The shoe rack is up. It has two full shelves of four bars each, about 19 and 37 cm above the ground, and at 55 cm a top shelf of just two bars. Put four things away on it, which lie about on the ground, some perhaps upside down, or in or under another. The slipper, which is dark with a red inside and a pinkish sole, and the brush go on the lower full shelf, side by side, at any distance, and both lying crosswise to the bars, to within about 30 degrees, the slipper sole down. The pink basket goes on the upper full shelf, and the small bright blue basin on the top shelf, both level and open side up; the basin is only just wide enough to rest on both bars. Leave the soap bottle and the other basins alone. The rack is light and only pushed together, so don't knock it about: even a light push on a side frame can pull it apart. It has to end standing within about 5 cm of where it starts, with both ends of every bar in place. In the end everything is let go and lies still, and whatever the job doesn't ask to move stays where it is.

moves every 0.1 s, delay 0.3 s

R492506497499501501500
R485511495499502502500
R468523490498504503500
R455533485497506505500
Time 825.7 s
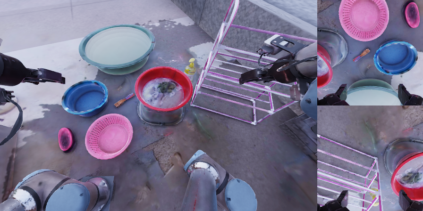C559 R593587334499588547400502496088 L409584329501586550400502499087

R438546480495508506494
R425556475494509508494
R415563472494510509491
R410567470494511509490
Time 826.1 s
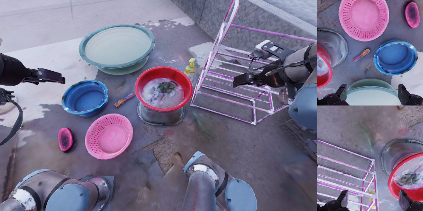C559 R586592332498589546400499499088 L409584329501586550400502499087

R407569468493512510493
R406570468493512510494
R405570467493512510494
R405570467493512510495
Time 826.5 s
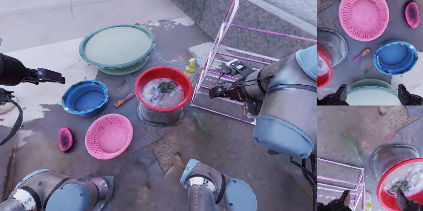C559 R567606327495591542401492507080 L409584329501586550400502499087

R405571467493512510494
R405571466493512510494
R404571466493512510493
R404571466493512510494
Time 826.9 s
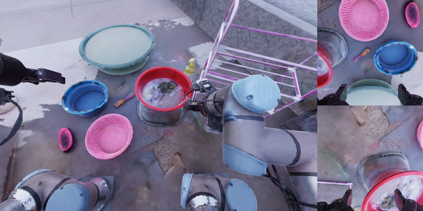C559 R544623319491592537403484518074 L409584329501586550400502499087

R404571466493512510493
R404571466493512510494
R404571466493512510494
R404571465493512510494
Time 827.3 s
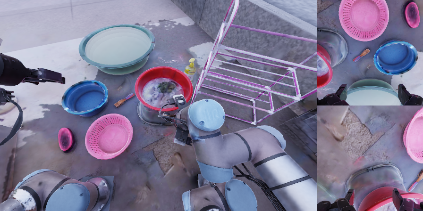C559 R521639312487594533407477528068 L409584329501586550400502499087

R404571465493512510494
R405571465493512510494
R405571466493512510494
R405570467493512510494
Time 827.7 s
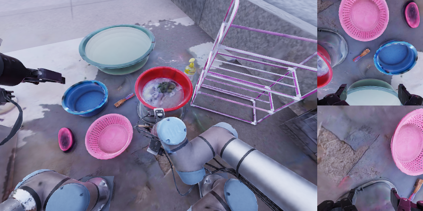C559 R497656305482594529413471539062 L409584329501586550400502499087

R413565470494511509495
R420560472494510508495
R436549477495508507500
R449539482496507505500
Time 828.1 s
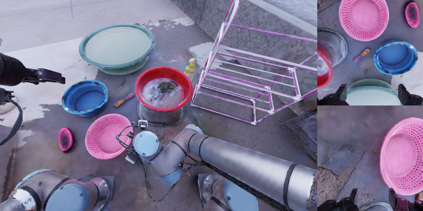C559 R475673297477594525420467549056 L409584329501586550400502499087

R467526488498504504500
R479516492499503502500
R489508496
R494504498
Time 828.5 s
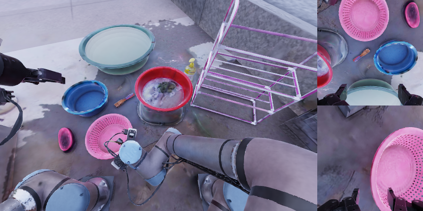C559 R458685291473593523426464556053 L409584329501586550400502499087

R497502499
hold
hold
hold
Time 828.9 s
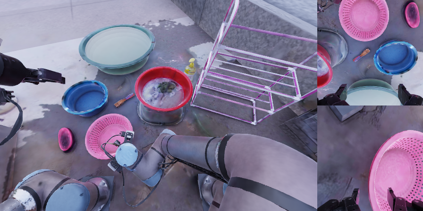C559 R454688290472593523427464558053 L409584329501586550400502499087

hold
R497507503
R495514505
R490527509
R486539512499500501500
R485544513
R485546514
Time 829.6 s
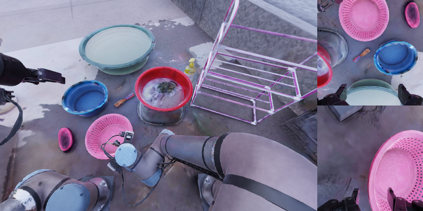C559 R453690290472593523427464558053 L409584329501586550400502499087

R487540511
R489534509
R493524507500500500460
R495516505500500500460
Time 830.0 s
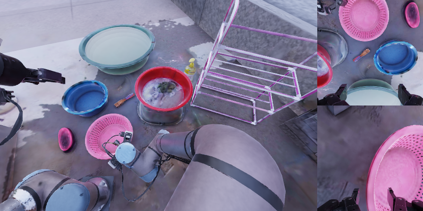C559 R450700293472593523427464558053 L409584329501586550400502499087

R498509503500500500460
R499505502
R500503501500500500461
R500501501500500500476
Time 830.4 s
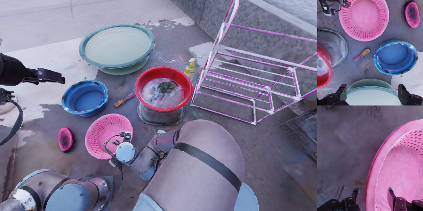C559 R448706295471593523428463558046 L409584329501586550400502499087

R500491501500500500487
R501481501500500500487
R501464500500500500495
R501449501500500500495
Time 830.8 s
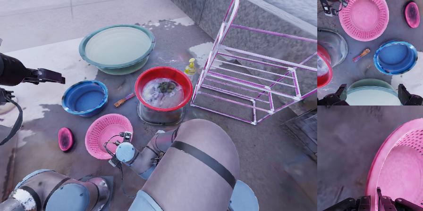C559 R447707295471593523428463558009 L409584329501586550400502499087

R501448500500500500495
R501451500
R501464501
R501477501
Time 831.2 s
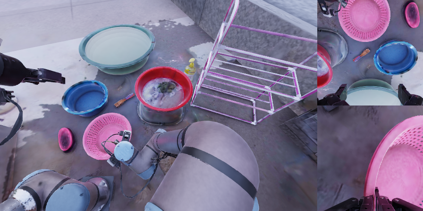C559 R447700295471593523427464558005 L409584329501586550400502499087

R500487501
R500493501
R500496501
R500497501
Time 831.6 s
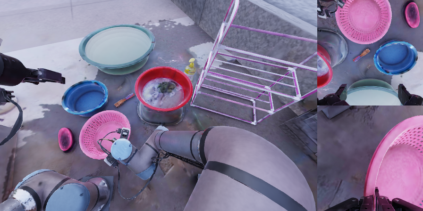C559 R448691295471593523427464558005 L409584329501586550400502499087

R500498501
R500498501
hold
hold
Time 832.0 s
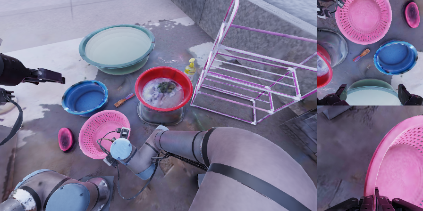C559 R448690295471593523427464558005 L409584329501586550400502499087

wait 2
R505491498 L495509499
R510483497 L490517498500498500500
R520465493 L478536496499497500500
R529451489 L469551494499495500500
R541433486501501500495 L457570492499493500500
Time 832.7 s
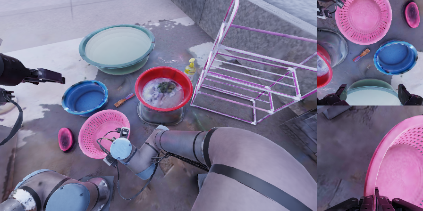C559 R448689295471593523428463558005 L408585329501586550400502499087

R550420483501502500495 L449584490498492500500
R559411482501505500495 L442594489498491500500
R565407482501507500495 L439601488498490500500
R571407484501510500495 L437605488498490500500
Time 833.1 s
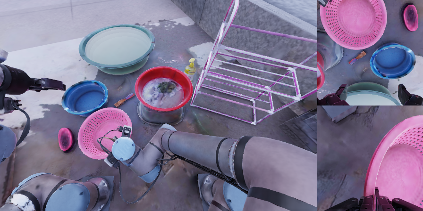C559 R454678293471593523428463558005 L402596328499587550400502495087

R576408485501513500495 L436606487498490500500
R582412488500518500495 L436606486498490500500
R587416491500522500495 L435607485498490501500
R595424496499528500495 L435607485498490501500
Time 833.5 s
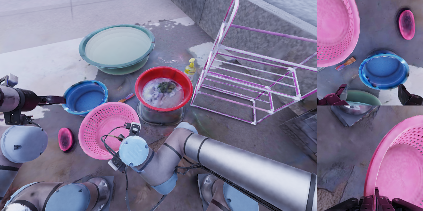C559 R468655290472593526431462562005 L387619326495587548401501487087

R600431501499534500495 L435607485498490501500
R606444508498542500495 L436607485498490500500
R611454514498548500495 L436607484498490500500
R614463520498552501495 L437606484498490500500
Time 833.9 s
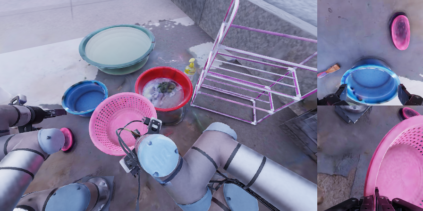C559 R489634288477593530443462573005 L372645324491588546402501479087

R616468524498555501495 L437606484498490500500
R616471528499556502495 L442598485498490500500
R615472531499556502495 L447590486498491500500
R614473534500555502495 L458573489498493500500
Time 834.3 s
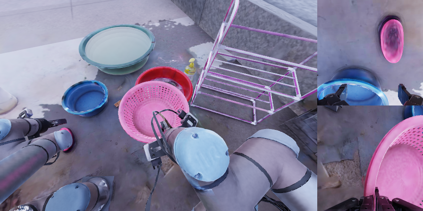C559 R515622292489593535474464589005 L356670321487589544404500471087

R613474536500554501495 L466557492499494500500
R603476535501549501495 L478538494499496500500
R594479533501545501495 L486524497
R576483527501536501495 L493513498
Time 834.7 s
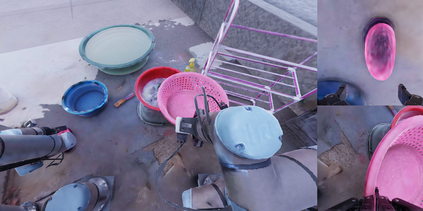C559 R543615300505593536518464592005 L343692318483590541407499464087

R560487522501528501495 L496507499
R540492515501519500495 L498503500
R524495509501511500495 L499502500
R513497506500506500495
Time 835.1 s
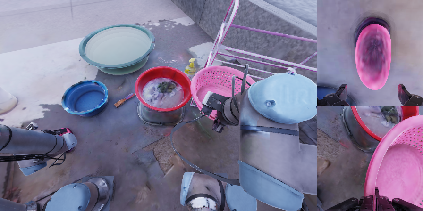C559 R566610308517593532551464578005 L339699317482590540408499461087

R506499503500503500495
R503499502
R502500502
hold
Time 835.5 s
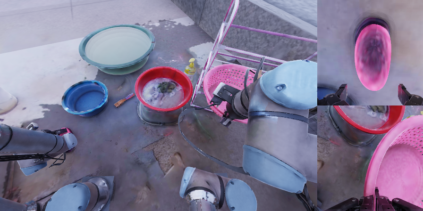C559 R573608310521593531560463571005 L339700317482590540408499461087

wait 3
R509501503501503500495 L498507502
R517501506501505499495 L497515505499500499500
R535501513502509499495 L494529510499499499500
R549503519502511499495 L492542515499498498500
R566501531501512499495 L491547517
R578499541501511500495 L491548518
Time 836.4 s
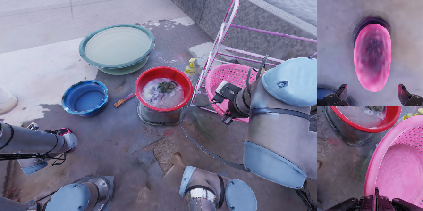C559 R576608311522593530562463569005 L338701317482590540408499461087

R583494554498505501495 L493542516
R585488564495499502495 L495535514
R582486574494492503495 L497525510499500499460
R578485581494488502495 L498517507499500500460
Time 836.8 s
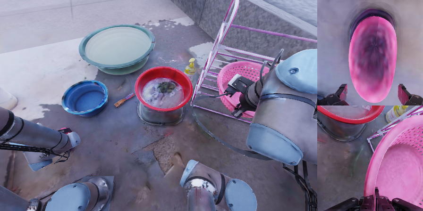C559 R590608318525592529568462563005 L336712321483590539408500460087

R571491585498487500495 L499510505500500500460
R565496587503488497495 L500505503
R552508576506491495495 L500493502500500500460
R540518565508494494495 L501482500500500500460
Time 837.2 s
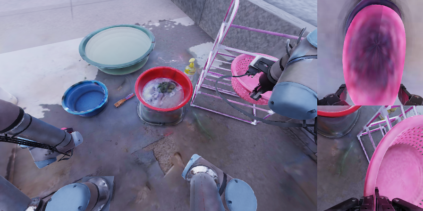C559 R610605335523594526566466567005 L335718324483591539409500459083

R527523548507496496495 L506462500498500499460
R517526534505498497495 L510443500497499499490
R508521521503499499521 L538443499488495495490
R503514512501499500521 L564448497479492492490
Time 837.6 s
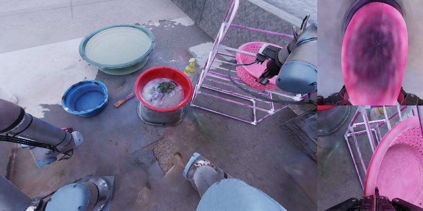C559 R623605354523592531559461571005 L335718324483591539409500459079

R500508506501500500521 L589460495470488491490
R499504503500500500521 L606471492463487491490
R496494497500500500510 L614477488458486495490
R493485491 L618479487455487499490
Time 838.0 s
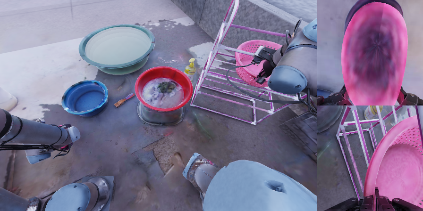C559 R627610360525591534557458570011 L342705325485594530410500456079

R487474480 L617478484452490506490
R482465470 L615475482449493511490
R471470450499498499500 L607465479447496516490
R460477432498496497500 L600455477446498519490
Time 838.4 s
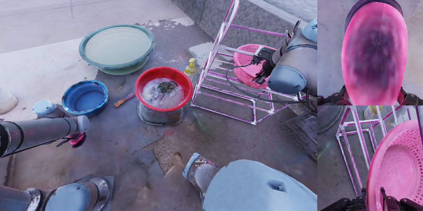C559 R626609360525591534557458570026 L369700323491599496415490448079

R441492427493488492505 L591442476446499520490
R425506427489481487505 L584431475446500520490
R409519440485472481511 L573427477450500519490
R400528452482465477511 L563426479454500517490
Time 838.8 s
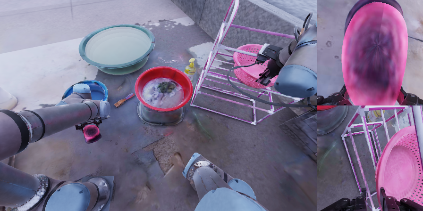C559 R620602349526590534556457571026 L395693319482587454420460455079

R394534462482461476510 L549437484463500514490
R391536467483458475510 L538447488471500511490
R389537470486457476508 L525464492481500507490
R388536470489456478507 L516477495488500504490
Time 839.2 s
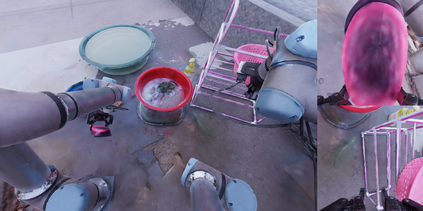C559 R600605335531590530534460585033 L413677313471556423428434478079

R387536471493455481506 L509488497493500502490
R386536470495455484505 L505494498497500501490
R386535469499455487500 L503497499
R386535468502455491500 L502498499
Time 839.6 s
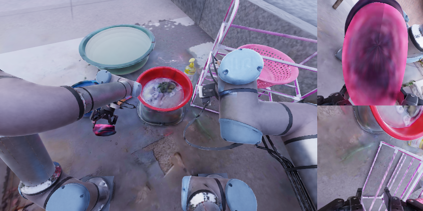C559 R573613328538587531495468595042 L420667311468538414433426492079

R385535467505456494500
R385534466507456498500
R385535464510458501500
R385535463511459503500
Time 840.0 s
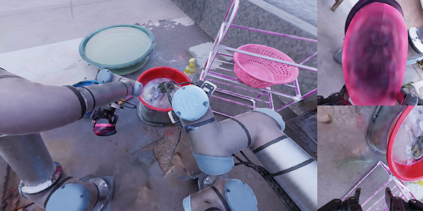C559 R546622322534583544457473586046 L421666310468537413434425493079

R386535462514462506500
R386535462515463508500
R387535461517466510500
R387535461518467512500
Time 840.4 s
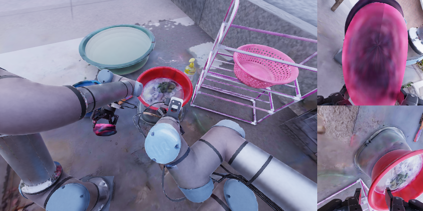C559 R518630314516579559430467563046 L421666310467537413434425493079

R388535460518469514500
R389535460519471516500
R399533462518475516500
R408531464517478516500
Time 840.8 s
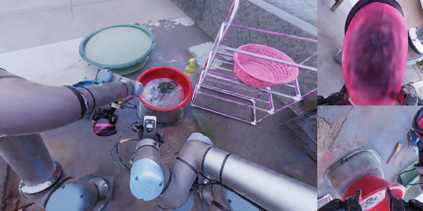C559 R490638306491570570418454535046 L421666310467537413434425493079

R427525470514483513500
R442520476511486511500
R462513484507491507500
R477508490504494504500
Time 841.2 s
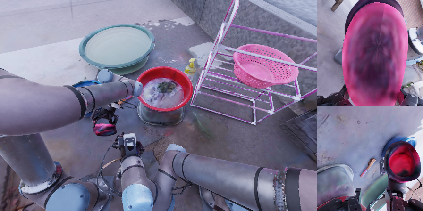C559 R464646298466556575420440509046 L421666310468537413434425493079

R488505494502497502500
R494503496
R497502497
R499501498
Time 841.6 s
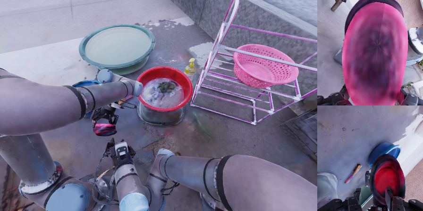C559 R454649294456548576425434498046 L421666310468537413434425493079

hold
hold
hold
R497504504500498500500
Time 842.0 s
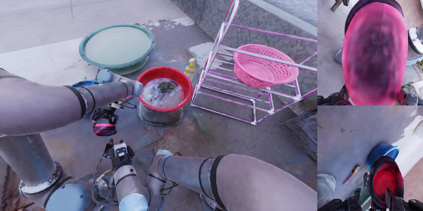C559 R452650294455547576425434497046 L421666310467537413434425493079

R495509509500497500500
R489516519500495500500
R484522528500495499500
R481523532500496499500
R480523533500497499500
R482520529
R484516525
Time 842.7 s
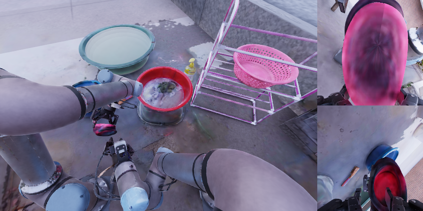C559 R450653297453547574425434494046 L421666310467537413434425493079

R489512518500499500460
R492508513500500500460
R496505508500500500460
R498502504
